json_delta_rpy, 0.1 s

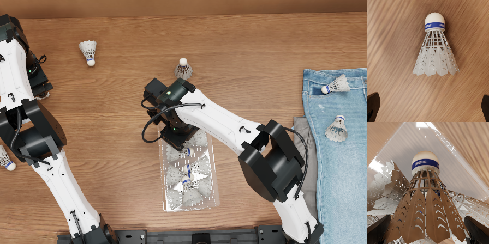R 280 40 78, -7 -5 -100, 75 -66 -2, 60. L 459 474 96, 3 19 -98, 84 53 13, 87. Camera 18 42 939, 34 0 -94, -3 -100 -1

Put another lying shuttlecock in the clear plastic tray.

{"right": {"position": {"x": 0.0, "y": 0.0, "z": 0.6}, "grip": 0.62}, "left": {"position": {"x": -0.3, "y": -0.2, "z": -0.5}, "rotation": {"roll": 0.0, "pitch": 0.2, "yaw": -0.1}, "grip": 0.96}}
